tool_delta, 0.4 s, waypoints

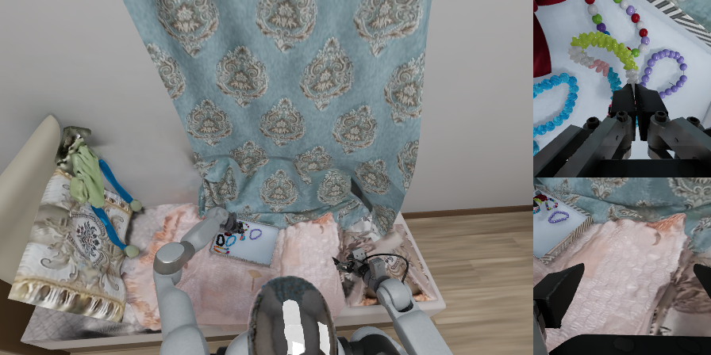R 322 1070 506, -31 58 76, 93 2 37, 98. L -133 1277 728, 34 90 26, 91 -39 13, 6. Camera 1345, 0 75 66, 100 0 0

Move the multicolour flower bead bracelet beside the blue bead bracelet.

L503491497499499500494
